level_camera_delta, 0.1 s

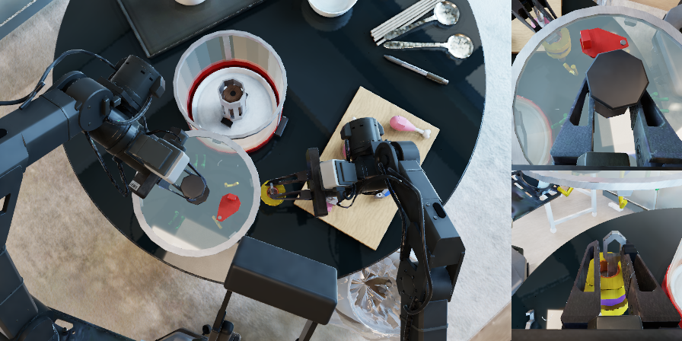R 33 798 100, -99 1 -13, -13 0 99, 16. L -96 718 89, 67 58 -47, -55 -4 -83, 26. Camera 960, 0 99 16, 100 0 0

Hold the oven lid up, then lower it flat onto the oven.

R500500500500500500484 L512494499501507497474
